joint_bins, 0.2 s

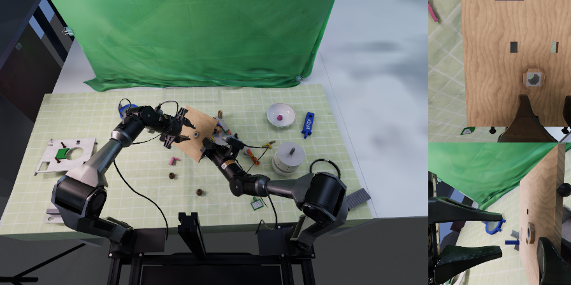R joints 58 93 -38 37 -49 25, 299 15 167, 82 51 -25, 17 -64 -75, 6. L joints -23 87 -71 -27 53 -63, 323 81 193, 26 -55 -79, 73 -43 54, 36. Camera -136 -10 934, 49 0 -87, 1 -100 0

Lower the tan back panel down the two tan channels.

128 128 128 128 128 128 0 128 128 128 128 129 128 91
